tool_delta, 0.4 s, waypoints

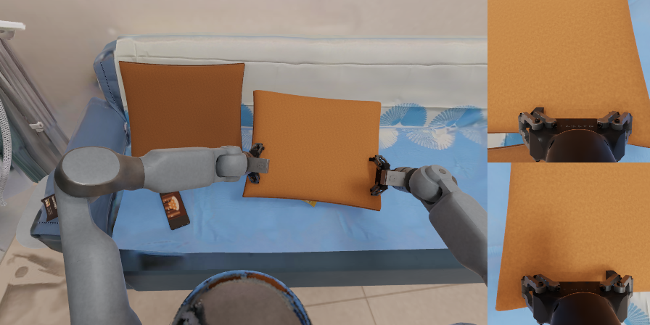R 465 849 601, -16 76 63, 9 -62 78, 96. L 86 834 635, 38 73 56, -9 63 -77, 96. Camera 1020, 1 79 61, 100 -2 0

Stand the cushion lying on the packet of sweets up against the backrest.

R546561562475507487499 L480462534526500507498
